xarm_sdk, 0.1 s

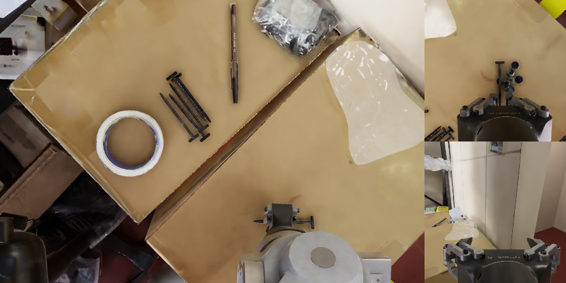R 420 -342 180, 93 26 -28, 27 -96 1, 102. L 453 17 62, 0 -10 -100, -100 2 -1, 13. Camera 593 151 720, -3 -7 -100, 2 -100 7
right.set_servo_cartesian([420.0, -342.3, 180.5, 178.6, -73.9, 17.0])
right.set_gripper_position(850)
left.set_servo_cartesian([453.3, 17.0, 62.5, -179.7, -5.7, -91.1])
left.set_gripper_position(111)

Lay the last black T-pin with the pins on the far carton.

left.set_servo_cartesian([453.4, 16.9, 62.5, -179.7, -5.6, -91.1])
left.set_gripper_position(0)
